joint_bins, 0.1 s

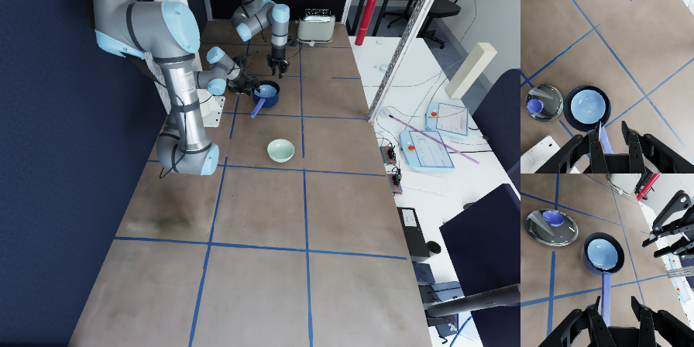R joints 7 -62 116 -80 63 -3, 319 -25 168, 52 28 -81, 85 -18 49, 62. L joints -37 -138 -103 -70 -115 -116, 437 80 208, -1 1 -100, 78 -63 -1, 45. Camera 427 -1131 987, -4 58 -82, 100 6 -1

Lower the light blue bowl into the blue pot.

done
